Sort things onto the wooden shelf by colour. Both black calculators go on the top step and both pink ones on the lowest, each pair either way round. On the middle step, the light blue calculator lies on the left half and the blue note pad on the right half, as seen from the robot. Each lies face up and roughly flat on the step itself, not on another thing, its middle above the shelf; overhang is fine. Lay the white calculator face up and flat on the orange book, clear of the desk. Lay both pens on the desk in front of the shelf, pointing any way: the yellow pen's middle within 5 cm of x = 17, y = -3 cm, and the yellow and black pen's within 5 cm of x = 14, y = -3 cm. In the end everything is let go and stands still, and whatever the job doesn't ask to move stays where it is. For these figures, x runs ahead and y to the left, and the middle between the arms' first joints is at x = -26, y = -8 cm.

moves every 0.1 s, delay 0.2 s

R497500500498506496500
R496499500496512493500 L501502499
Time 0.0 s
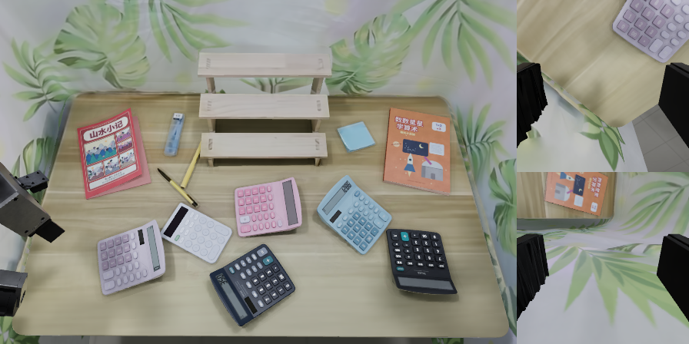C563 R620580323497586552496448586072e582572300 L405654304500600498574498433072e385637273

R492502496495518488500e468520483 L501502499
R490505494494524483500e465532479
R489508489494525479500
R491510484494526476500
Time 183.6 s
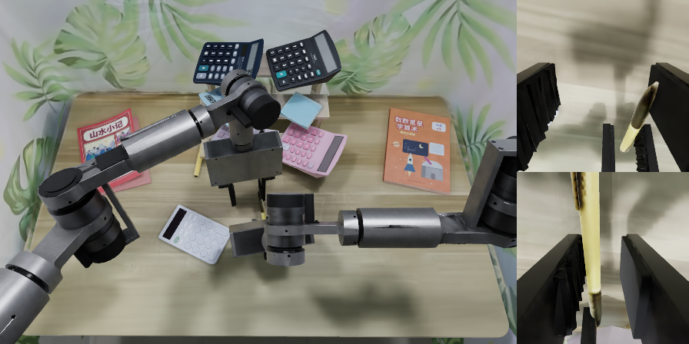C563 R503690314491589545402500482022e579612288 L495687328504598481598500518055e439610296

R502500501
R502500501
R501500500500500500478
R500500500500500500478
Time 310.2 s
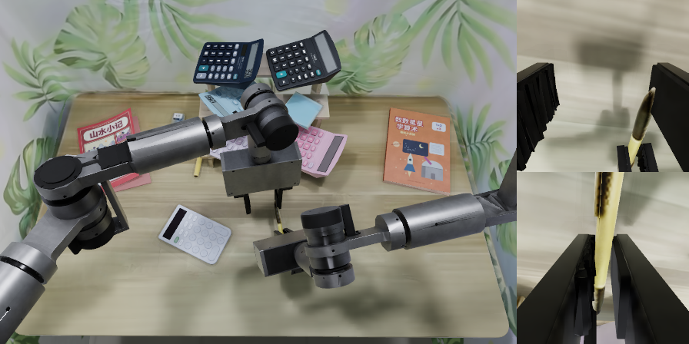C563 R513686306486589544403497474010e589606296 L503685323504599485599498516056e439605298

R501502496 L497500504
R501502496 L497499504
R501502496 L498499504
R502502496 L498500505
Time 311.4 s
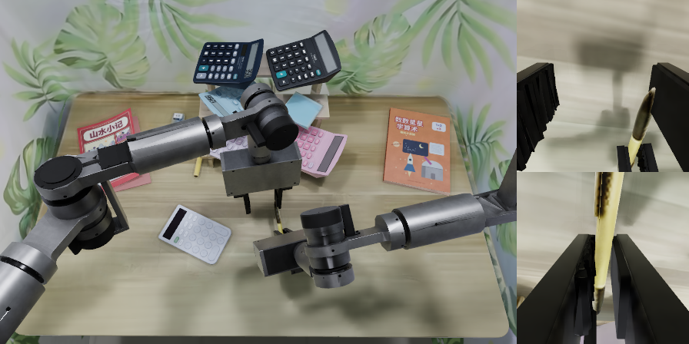C563 R513686306486589544403497474010e589607296 L503685323504599485599498516056e439605298

R501501496 L497500505
R502501496 L497499505
R502502496 L498499504
R501502495 L498500504
R501502495 L497500505
R501502496 L497500505
R501502496 L497500504
R502502496 L497499504
R502502496 L497499504
R501502496 L497500505
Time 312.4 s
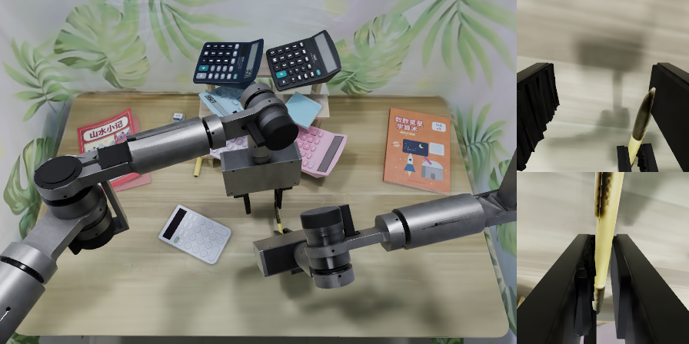C563 R513686306486589544403497474010e589607296 L503685323504599485599498516056e439605298

R501501496 L498500505
R502502495 L498500504
R502502496 L497500504
R501502496 L497499504
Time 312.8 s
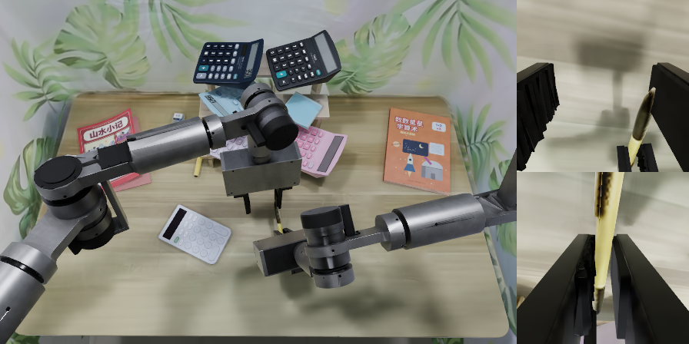C563 R513686306486589544403497474010e589607296 L503685323504599485599498516056e439605298

R501502495 L497499505
R501501496 L497500505
R501502496 L498500505
R502502496 L498500504
R502501496 L497499504
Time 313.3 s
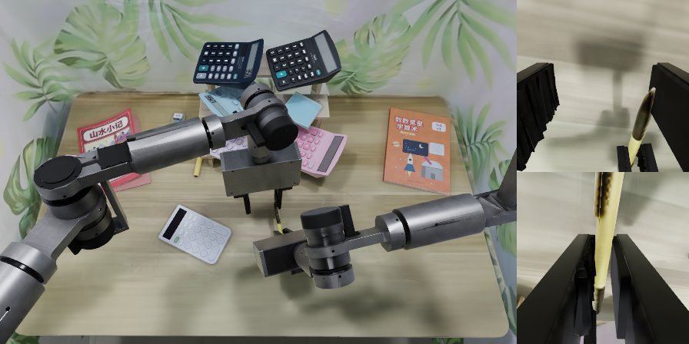C563 R513686306486589544403497474010e589607296 L503685323504599485599498516056e439605298

R501502495 L497499505
R501502496 L497500505
R502502496 L498500504
R502502495 L498500504
R501501496 L497499504
R501501496 L497499504
R501502496 L497500505
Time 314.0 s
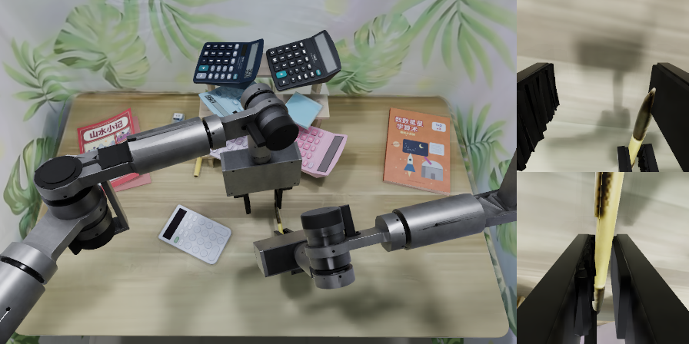C563 R513686306486589544403497474010e589607296 L503685323504599485599498516056e439605298

R501502496 L497500505
R502502496 L498499505
R502502496 L497500505
R501502495 L497500504
R501502495 L498499504
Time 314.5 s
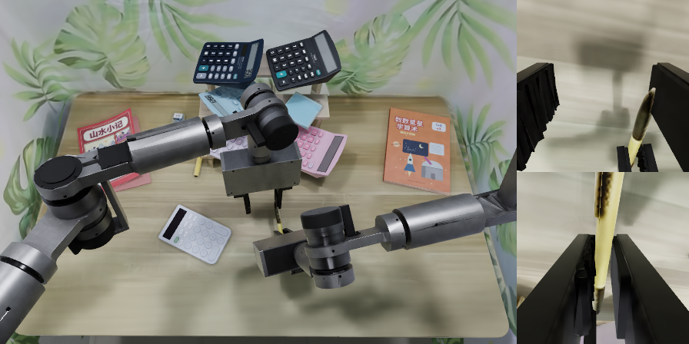C563 R513686306486589544403497474010e589607296 L503685323504599485599498516056e439605298

R501501496 L498500504
R502502496 L497500505
R502502496 L497499505
R501502496 L497500504
R501502496 L497500504
R502502496 L497499505
R502502495 L498499505
R502502496 L498500504
R501501496 L497500504
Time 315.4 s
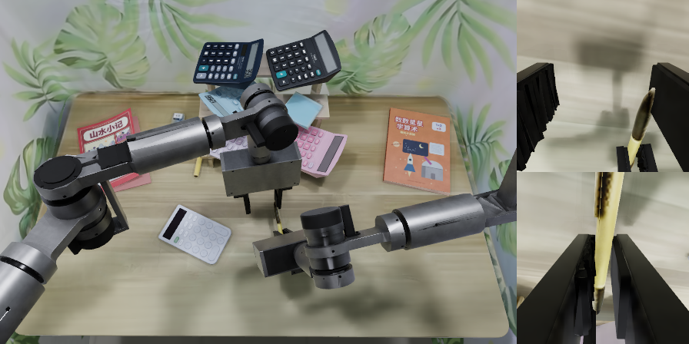C563 R513686306486589544403497474010e589607296 L503685323504599485599498516056e439605298

R501502495 L497500505
R501502496 L497500505
R502502496 L497499504
R502502496 L497499504
R501501496 L497500505
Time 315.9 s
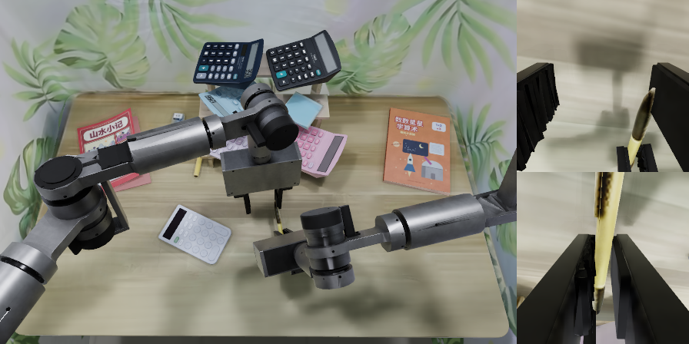C563 R513686306486589544403497474010e589607296 L503685323504599485599498516056e439605298

R501502495 L497500505
R501502496 L498499504
R502502496 L498500504
R502502496 L497500505
R501501496 L497499505
R501502495 L497499505
R502502496 L498500504
R502502496 L498500504
R501502496 L497499505
R501501496 L497499505
R502502495 L497500504
R501502495 L497500504
R501502496 L498499505
R502502496 L498500505
R502501496 L497500505
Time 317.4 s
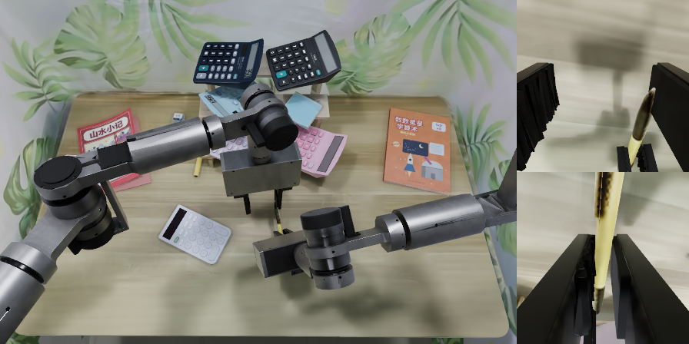C563 R513686306486589544403497474010e589607296 L503685322504599485599498516056e439605298

R501502496 L497499504
R501502495 L497499504
R502502495 L497500505
R502502496 L498500505
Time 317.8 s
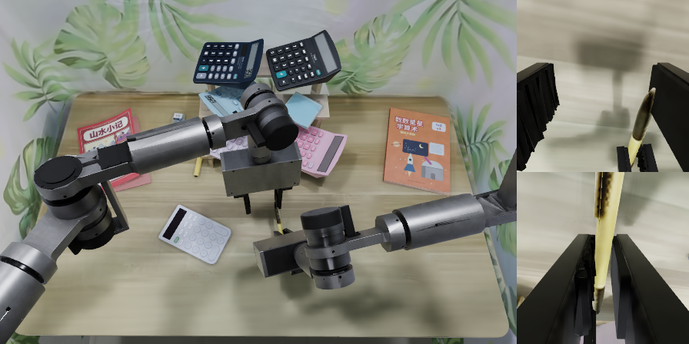C563 R513686306486589544403497474010e589607296 L503685322504599485599498516056e439605298

R501502496 L498499504
R501502496 L497499504
R501501496 L497500505
R502502496 L497500505
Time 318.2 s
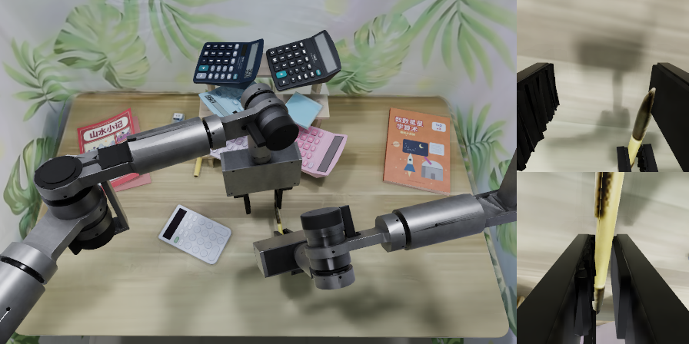C563 R513686306486589544403497474010e589607296 L503685322504599485599498516056e439605298

R502502496 L497499505
R501501496 L498500504
R501502496 L498500504
R502502495 L497499505
R502502495 L497499505
R501502496 L497500504
R501502496 L497500504
R501502495 L497499505
R501502496 L498499505
R502502496 L498500505
R502501496 L497500505
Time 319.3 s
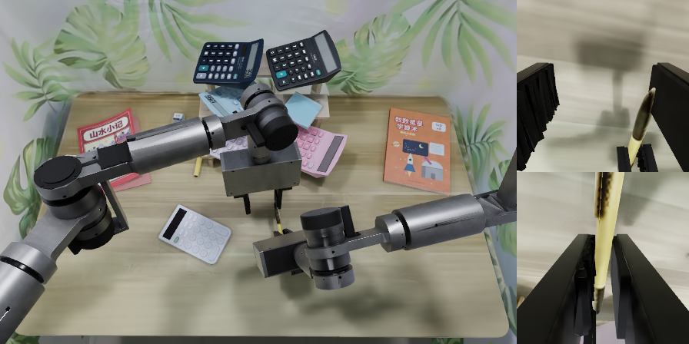C563 R513686306486589544403497474010e589607296 L503685322504599485599498516056e439605298

R501502496 L497500504
R501502495 L497499504
R502501495 L497499504
R502502496 L498500505
R501502496 L498500505
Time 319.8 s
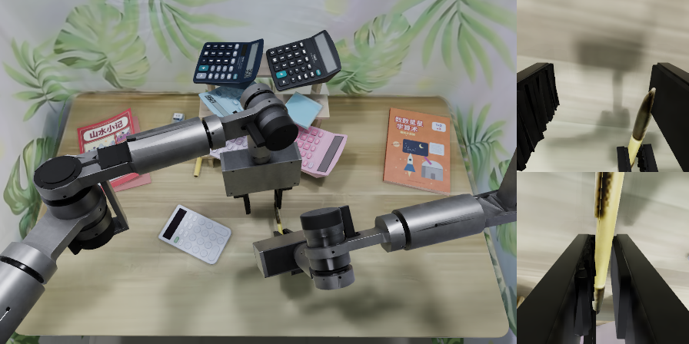C563 R513686306486589544403498474010e589607296 L503685322504599485599498516056e439605298

R501502496 L497499505
R502502496 L497499504
R502502496 L497500504
R501502496 L497500505
R501502495 L497500505
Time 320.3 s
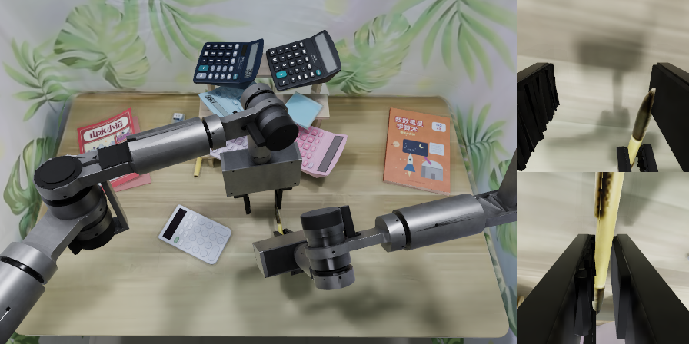C563 R513686306486589544403497474010e589607296 L503685322504599485599498516056e439605298

R502502496 L498499505
R501502496 L498499504
R501501495 L497500504
R500500500500500500490 L490499514503502502500
R496496509502501502491 L498500505
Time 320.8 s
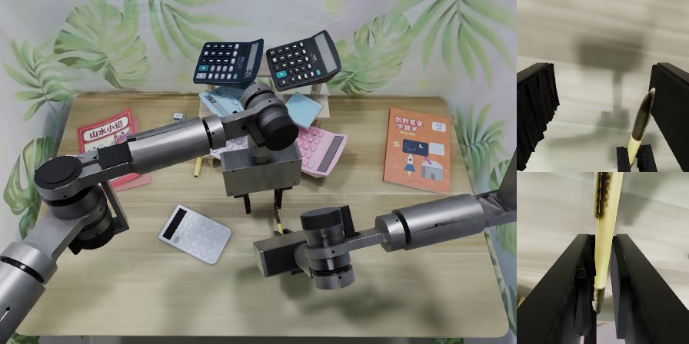C563 R513686306486589544403497475010e589607296 L503685323504599485599499517056e439605298

L497499505
L498500503
R500500498 L498500502
R500500497500500499491 L498500502
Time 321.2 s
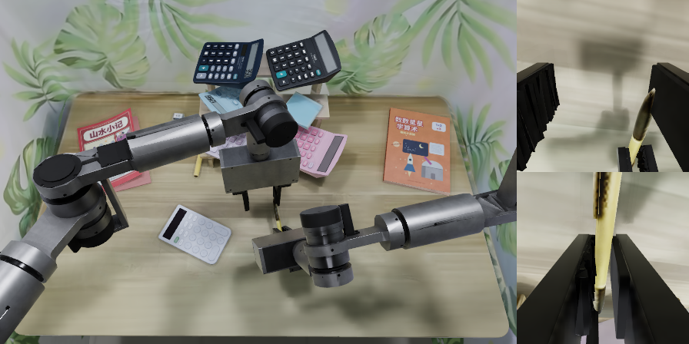C563 R512685307486588545403496476010e589607295 L502684324504599486599499516056e439605298

R499500496500502499491 L498501503
R498500496500502500491 L498501503
R498500495500502500491 L498500502
R498501495499503499491 L498500502
R498501495499503500491 L498500503
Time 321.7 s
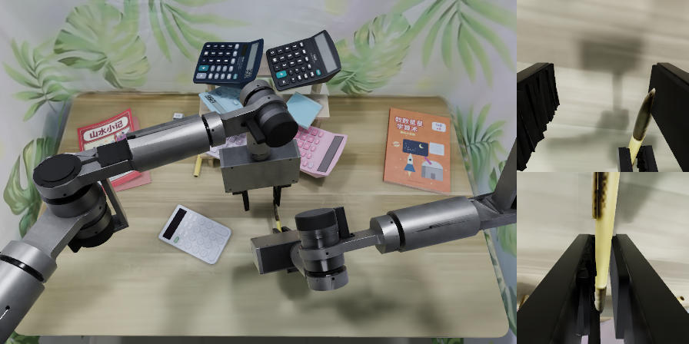C563 R512685307488588546402497480009e587607295 L502684324504599486599499514056e439605298

R499500496 L498500503
R499500496500501500492 L498501503
R498500495500502499492 L498500503
R498501496 L498500503
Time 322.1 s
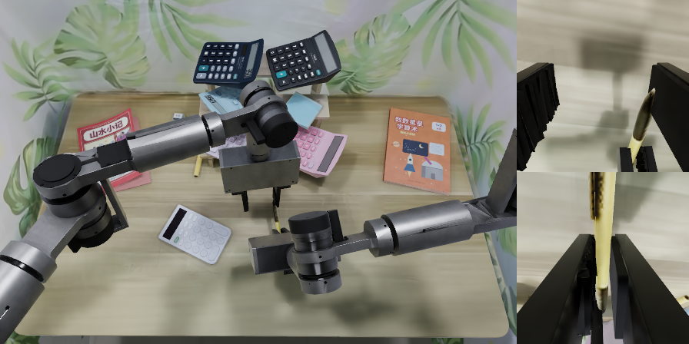C563 R512685306490588547401497485009e585608293 L502684324503599485599499513056e439605298

R498501496499501500492 L498501503
R499500495499503500492 L498500503
R499500496 L498500503
R498500496499502500492 L498500503
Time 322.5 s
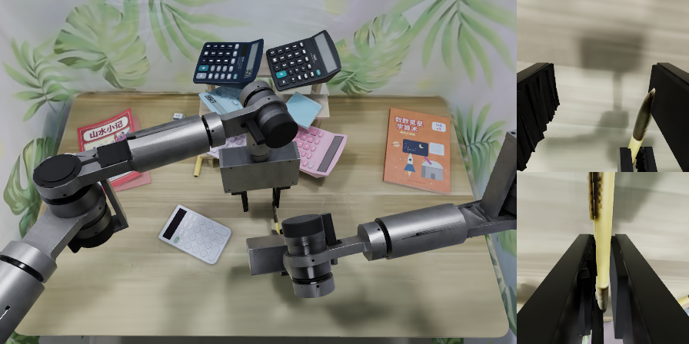C563 R511685306492588548401498488009e583608292 L502684323503599485599499511056e439605298

R499501495499503500492 L498500504
R499501495 L498500504
R498500495499503501492 L498500503501497501500
R498500496499504501492 L498500503501497501500
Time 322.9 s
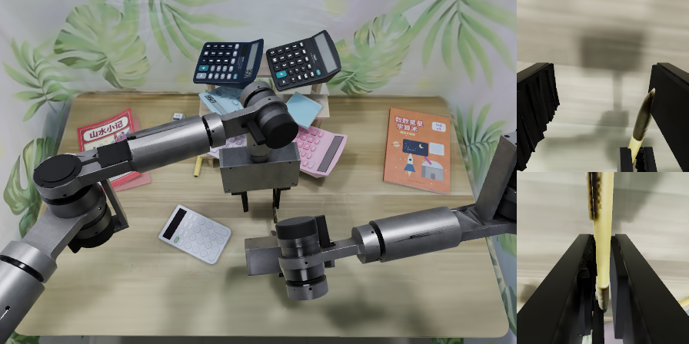C563 R511685305495588548400499490009e581608291 L502684323503599485600499510056e439605298

R499501496500503501492 L498500504501497501500
R499501496 L498500504501496501500
R499501496 L498500504501496500500
R500500496 L498500504501496500500
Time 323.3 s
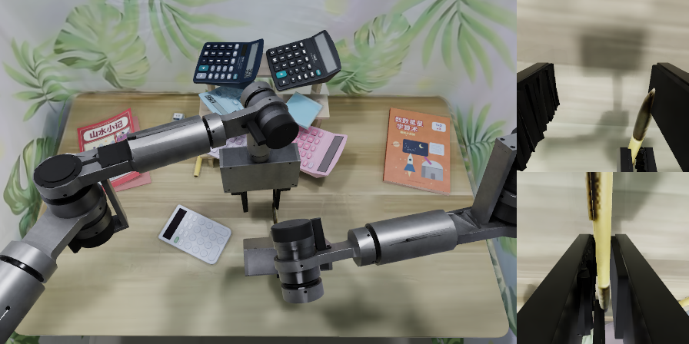C563 R511685305496587549400499493009e580608290 L502684323502599485600499508056e439605298

R500500496 L498500504501496501500
R499501497 L498500504501496501500
R499501497 L498500504501496501500
R500501497 L498500504501496501500
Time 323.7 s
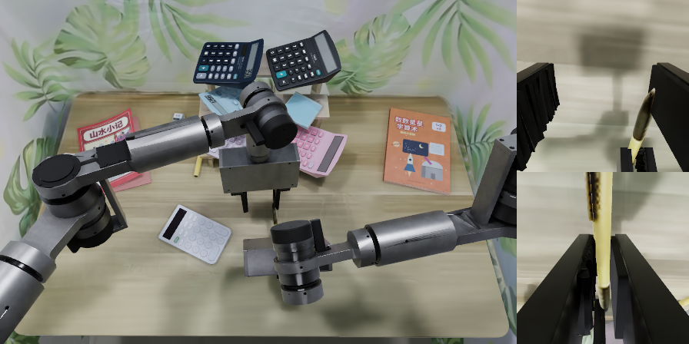C563 R511685305496587549400499493009e580608290 L502684323503599485600498508056e439605298

R500501496 L498500504501496501500
R500500496 L498500504501496501500
R500500497 L498500504501496501500
R499501497 L498500504501496501500
R500501496 L498500504501496501500
R500501496 L498500504501496501500
R499501497 L498500504501496501500
R500500497 L498500505501496501500
R500500496 L498500504501496501500
R500501496 L498500504501496501500
R499501496 L498500504501496501500
R499501496 L498500504501496501500
R500501497 L498500505501496501500
R500500497 L498500504501496501500
R500500496 L498500504502496501500
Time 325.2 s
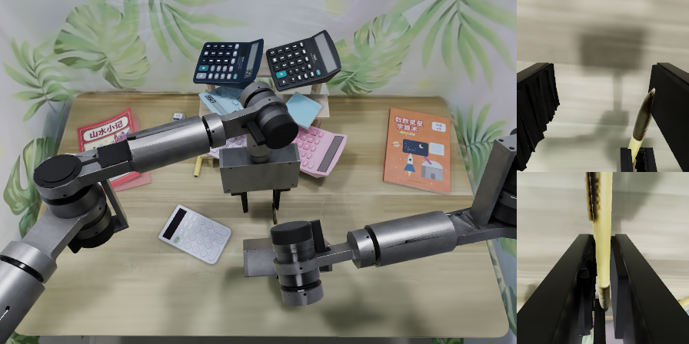C563 R511685305496587549400499494009e580608290 L502685323503599484600499508056e439605298

R500501496 L498500504501496501500
R499501497 L498500504501496501500
R499501496 L498500504501496501500
R500501496 L498500504501496501500
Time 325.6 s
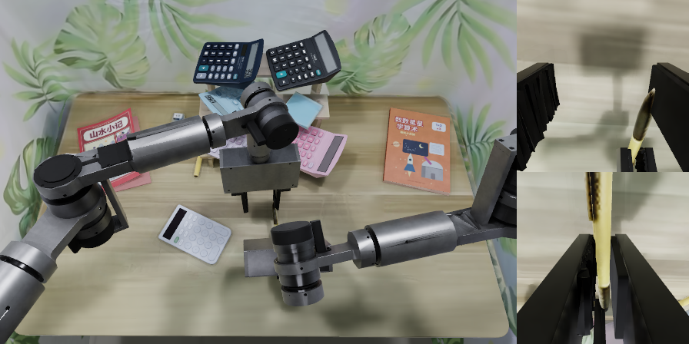C563 R511685305496587549400499494009e580608290 L502685323503599485600499508056e439605298

R500500496 L498500504501496501500
R500500496 L498500504501496501500
R499501497 L498500505501496501500
R499501497 L498500505501496501500
R500501496 L498500504501496501500
R500501496 L498500504501496501500
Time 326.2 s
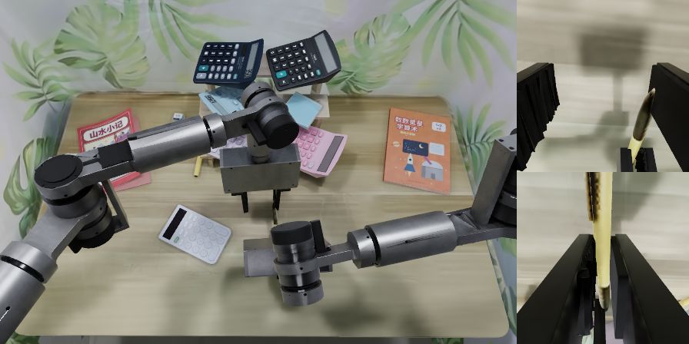C563 R511685305496587549400499494009e580608290 L502685323503599485600499508056e439605298

R499500496 L498500504502496500500
R499500496 L498500504502496501500
R500501496 L497500504501496501500
R500501496 L498500505501496501500
R500501496 L498500505501496501500
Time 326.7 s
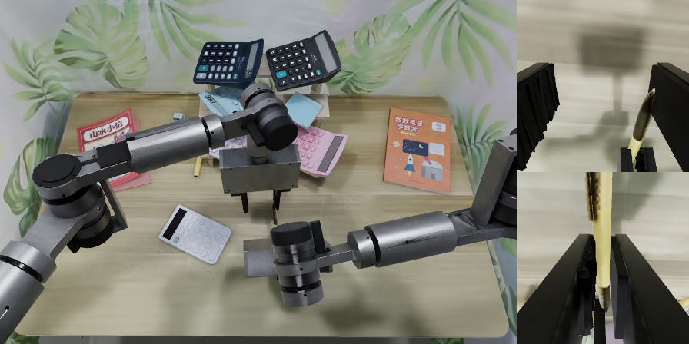C563 R511685305496587549400499494009e580608290 L502685322503599485600498508056e439605298

R499501497 L498500504501496501500
R499500497 L498500504501496501500
R500501496 L498500505501496501500
R500501496 L498500504501496501500
R500500496 L498500504501496501500
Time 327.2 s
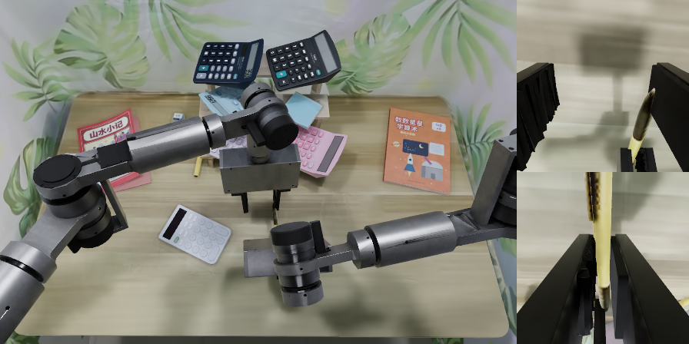C563 R511685305496587549400499494009e580608290 L502685322503599485600499508056e439605298

R499501496 L497500505501496501500
R499501497 L497500504501496501500
R500500497 L498500504501496501500
R500500496 L498500505501496501500
R500501496 L498500505501496501500
R499501496 L498500504501496501500
R499501496 L498500504501496501500
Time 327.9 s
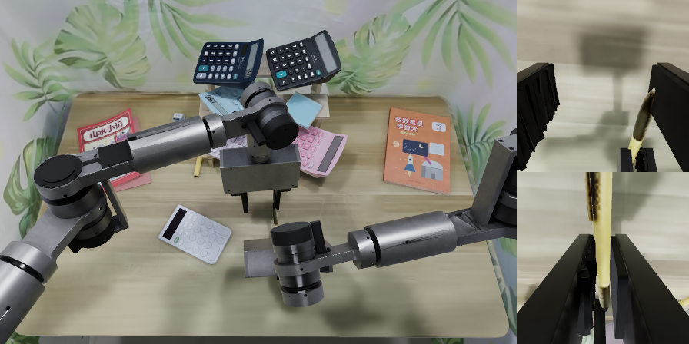C563 R511685305496587549400499494009e580609290 L502685322503599484600499508056e439605298

R500501496 L498500504501496501500
R500500496 L498500504502496501500
R499500496 L498499505502496501500
R499501496 L497500505501496501500
R500501496 L498500505501496501500
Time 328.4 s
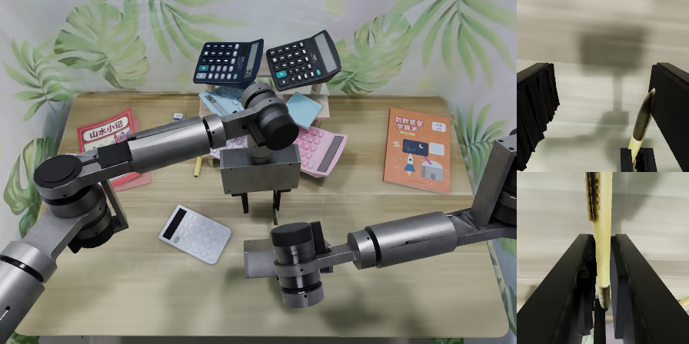C563 R511685304496587549400499494009e580609290 L502685322503599485600499508056e439605298

R500501497 L498500504501496501500
R499501497 L498500504501496501500
R499501496 L498500505501496501500
R500500496 L498500505501496501500
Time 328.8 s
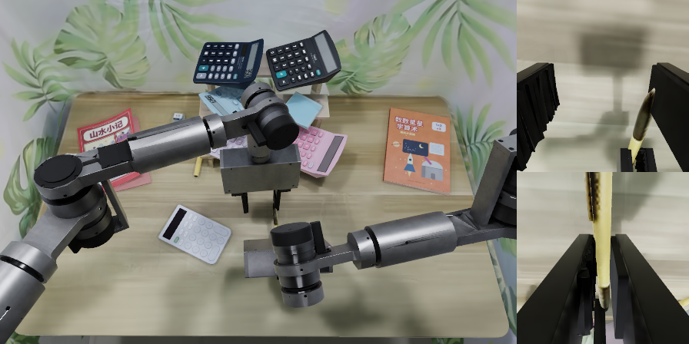C563 R511685304496587549400499494009e580609290 L502685322502599485600499508056e439605298

R500500496 L498500504501496500500
R500501496 L498500504501496500500
R499501496 L497500505501496501500
R499501496 L497500505501496501500
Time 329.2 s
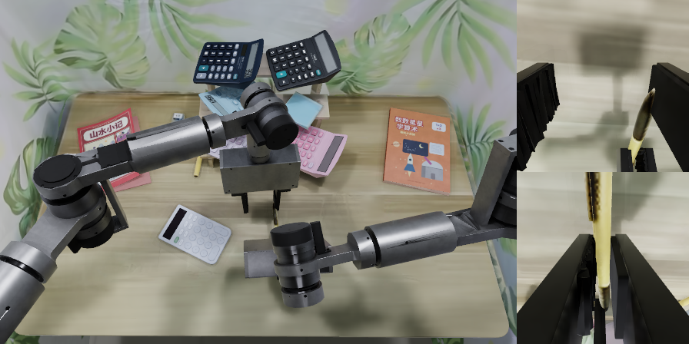C563 R511685304496587549400499494009e580609290 L502685322503599484600498508056e439605298

R500501496 L498500504501496501500
R500500496 L498500504502496501500
R499501496 L498500505502496501500
R499501496 L498500505501496501500
R500500496 L498500505501496501500
R500501496 L498499505501496501500
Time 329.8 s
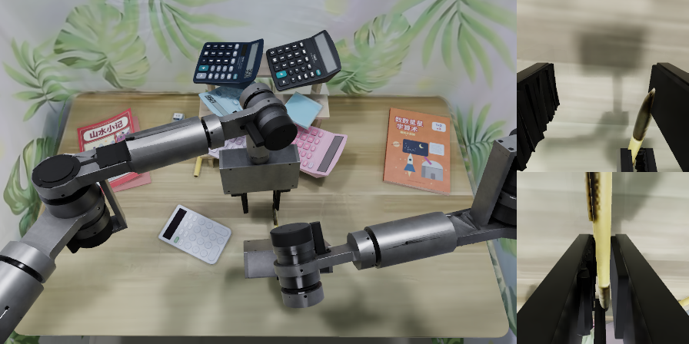C563 R511685304496587549400499494009e580609290 L502685322503599485600498508056e439605298

R499501496 L497500504501496501500
R499501497 L497500504501496501500
R500501497 L498500505501496501500
R500500496 L498500505501496501500
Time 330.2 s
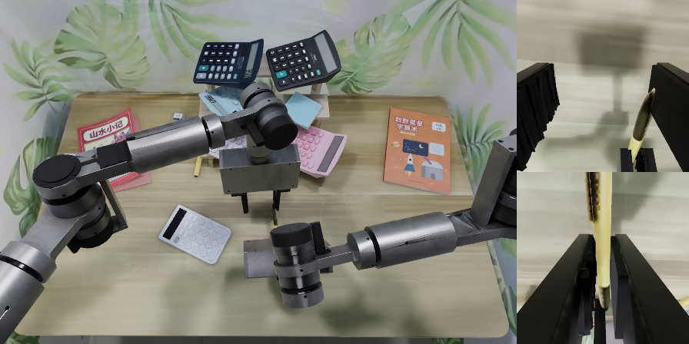C563 R511685304496587549400499494009e580609290 L502685322503599484600498508056e439605298

R500500496 L498499505501496501500
R500501496 L498500504501496501500
R499501496 L498500504502496501500
R499501496 L498500505502496501500
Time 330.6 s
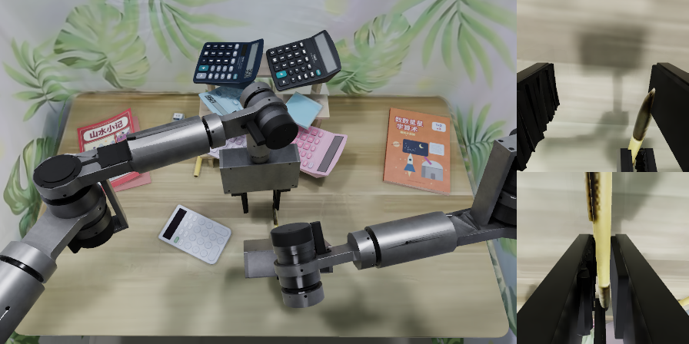C563 R511685304496587549400499494009e580609290 L502685322503599484600498508056e439605298

R500501496 L498500505501496501500
R500501496 L498500504501496501500
R500501496 L498500504501496501500
R499501496 L498500505501496501500
